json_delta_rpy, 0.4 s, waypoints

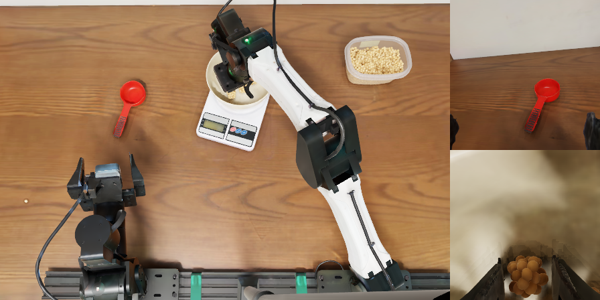R 495 34 58, 26 13 -96, 45 -89 0, 31. L 238 290 177, 98 18 -13, 15 -97 -17, 90. Camera 22 43 905, 32 1 -95, 1 -100 -1

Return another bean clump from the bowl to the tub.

{"right": {"position": {"x": 3.8, "y": 1.6, "z": 5.4}, "rotation": {"roll": 0.5, "pitch": -0.8, "yaw": 0.0}, "grip": 0.35}, "left": {"position": {"x": 0.1, "y": -0.2, "z": 0.3}, "rotation": {"roll": 0.0, "pitch": -0.1, "yaw": -0.1}}}
